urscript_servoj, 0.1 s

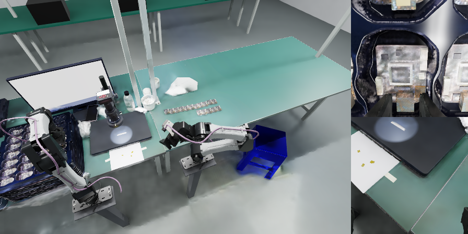R joints 69 23 32 -47 23 17, 130 -156 199, 62 53 -58, 65 -76 0, 88. L joints 14 100 89 -80 -4 -77, 303 396 172, -4 7 -100, 100 2 -4, 21. Camera -377 -16 1021, 58 -23 -78, -37 -93 0
servoj([1.1975, 0.4094, 0.5541, -0.8185, 0.3958, 0.2974]) # right
rq_move(4) # right
servoj([0.2379, 1.7504, 1.5589, -1.3954, -0.0776, -1.3497]) # left
rq_move(195) # left

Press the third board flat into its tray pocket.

rq_move(1) # right
servoj([0.2414, 1.7206, 1.5557, -1.3897, -0.0708, -1.3478]) # left
rq_move(174) # left
